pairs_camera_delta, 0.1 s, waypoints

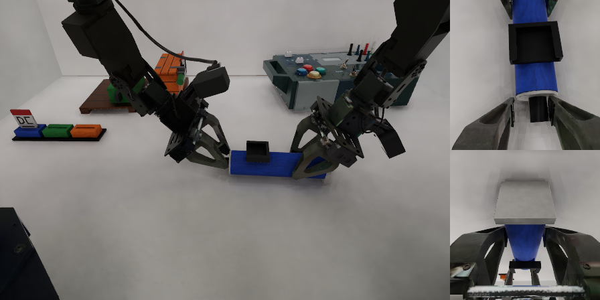R 125 26 467, -48 68 55, -8 59 -80, 44. L -4 11 477, 69 61 38, -11 61 -78, 31. Camera 324, -1 -80 -60

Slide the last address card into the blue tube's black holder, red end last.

R: position x=+2 y=-1 z=+1 rotation rx=-0.2 ry=+0.1 rz=+0.3 grip=-11 | L: position x=-19 y=-12 z=-9 rotation rx=-0.7 ry=-0.3 rz=-0.4 grip=+1
